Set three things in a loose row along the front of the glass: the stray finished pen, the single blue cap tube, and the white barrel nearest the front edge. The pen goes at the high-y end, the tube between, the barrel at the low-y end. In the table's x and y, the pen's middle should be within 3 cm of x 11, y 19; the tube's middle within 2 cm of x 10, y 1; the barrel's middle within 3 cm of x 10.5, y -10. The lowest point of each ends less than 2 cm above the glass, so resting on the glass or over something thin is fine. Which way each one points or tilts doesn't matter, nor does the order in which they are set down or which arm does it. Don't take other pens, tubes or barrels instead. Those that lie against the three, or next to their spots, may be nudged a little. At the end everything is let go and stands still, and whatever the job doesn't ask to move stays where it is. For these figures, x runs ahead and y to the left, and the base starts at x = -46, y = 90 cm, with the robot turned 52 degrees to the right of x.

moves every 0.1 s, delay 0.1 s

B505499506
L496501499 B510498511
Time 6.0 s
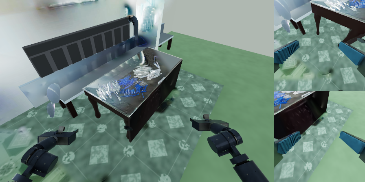C543 R604676375502568574600498499092e611635250 L398690360500567574600500499092e392638233 E500543

L496501499 B514498517
L498501500 B518497519
L498501500 B519496521
L498501499 B520496521
L498501499 B520495521
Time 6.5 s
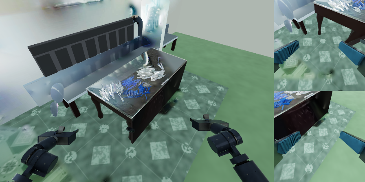C544 R608678374501568574600498500092e615637249 L401692358500567574600500500092e396640231 E500543

L498501500 B520495522
L497501500 B520495522
L498500499 B520495522
L498501499 B520496522
L497501500 B520496521
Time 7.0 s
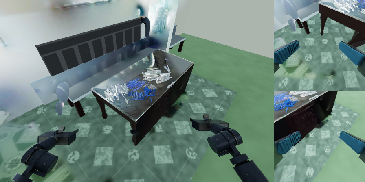C543 R603681375501568574600498500092e611640249 L397695358500567574600500500092e392643230 E500543

L497501500 B519496521
L498501499 B519495521
L498501499 B519495521
L498501500 B519495522
L498500500 B520495522
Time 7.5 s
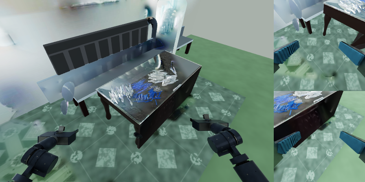C542 R604675377501568574600498501092e613634251 L398689359499567574600500501092e394637231 E500543

L498500499 B520495522
L497501499 B520495522
L497501499 B520495521
L498501500 B520495521
L498501500 B519495521
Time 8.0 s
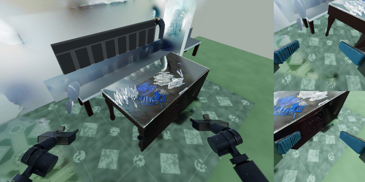C543 R605678374502568574600498500092e612637248 L398691359500567574600500500092e393640231 E500543

L498501499 B519495521
L497501499 B519495522
L497501500 B519496522
L498501500 B520496522
L498501499 B520496522
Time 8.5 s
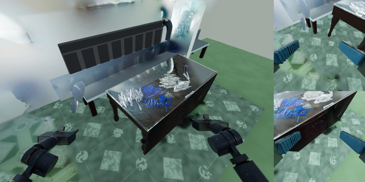C543 R603680374501568574600498500092e611639248 L397694358500567574600500500092e392642231 E500543

L497501499 B520496521
L498500500 B520496521
B520497521
L498501499 B520497521
L497501499 B520498522
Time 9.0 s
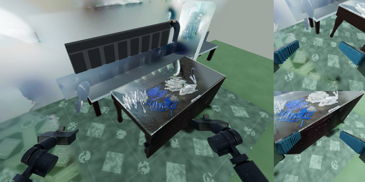C544 R608679373502568574600498499092e614637247 L401692359501567574600500499092e395641232 E500543

L497501499 B520498522
L498501500 B520498522
L498501500 B520498522
L498501500 B520498522
L498501499 B520498521
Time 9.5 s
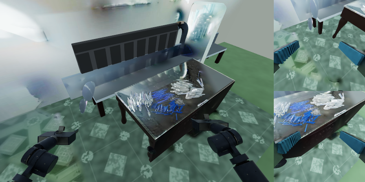C543 R605677373503568574600498498092e610635247 L398690360501567574600500498092e391639233 E500543

L498501499 B520498521
L498501499 B520498521
L497500500 B521498522
L497501500 B521498522
L498501499 B521498522
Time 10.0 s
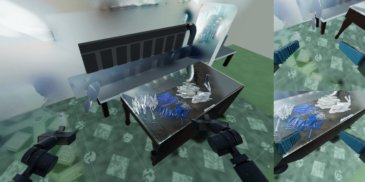C543 R600675378501568574600498500092e607634253 L393689362500567574600500500092e388637235 E500543

L498501499 B521498522
L498501499 B520498521
L498501500 B520498521
L498501500 B520497521
L497500499 B520497521
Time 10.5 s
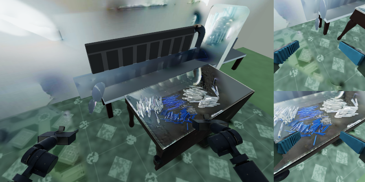C543 R600674376502568574600498499092e607632250 L394687362501567574600500499092e388636234 E500543

L497501499 B520497522
L498501500 B521498522
L498501500 B521498522
L498501499 B521498522
L498501499 B521498522
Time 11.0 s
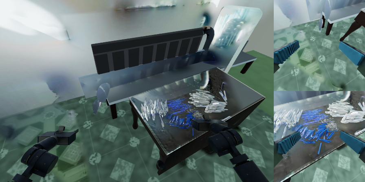C543 R604675376501568574600498500092e612634250 L397689360500567574600500500092e393637232 E500543

L497501500 B520498522
L497501499 B520498521
L498501499 B520497521
L498501500 B520497521
L498500500 B520497521
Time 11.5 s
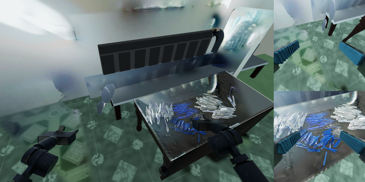C543 R601679372502568574600498499092e607638246 L394693357500567574600500499092e388641229 E500543

L498500499 B521498522
L497501499 B521498522
L497501500 B521498522
L498501500 B521498522
L498501499 B520497522
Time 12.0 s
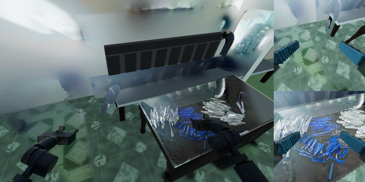C543 R603678373502568574600498500092e610637248 L396691358500567574600500500092e391640230 E500543

L498501499 B520497521
L498501499 B520497521
L498501500 B520497521
L497501500 B516498516
L498501499 B511499510
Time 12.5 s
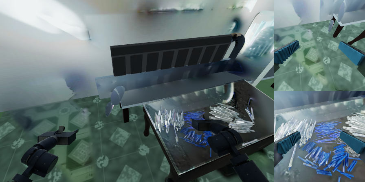C542 R603672380502568574600498499092e609631254 L396686366501567574600500499092e390634239 E500543

L498501499 B506500506
L497501500
L497501500
L498500499
L498501499
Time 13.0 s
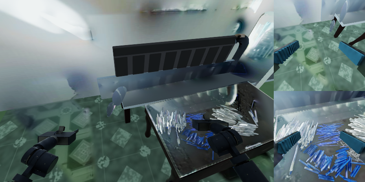C543 R605676377501568574600498500092e612634251 L398689361500567574600500500092e393638233 E500543

L498501500
L498501500
R488502493497500500460 L497501499
R477503486494501500460 L497501499
R463514478487502501460e492497512 L498501500
R452525472480502502474e488494522
R454532474479502501490 L498500499
